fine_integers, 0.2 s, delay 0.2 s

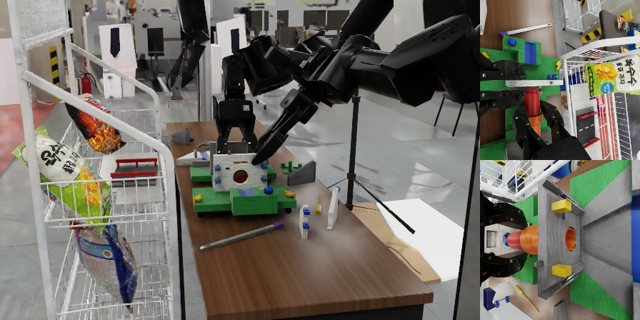R 465 -52 76, 5 54 -84, -100 9 0, 40. L 437 4 122, 64 -2 -77, -10 -99 -5, 12. Camera 698 1046 438, -20 -94 -29, -98 21 0
46524,-5232,7552,-17967,19758,5315,3972,43674,380,12217,-29370,1720,-10547,1195

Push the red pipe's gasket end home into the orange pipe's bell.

46544,-5228,7539,-17963,19778,5297,2036,43581,-23,11906,-29363,1720,-10496,0
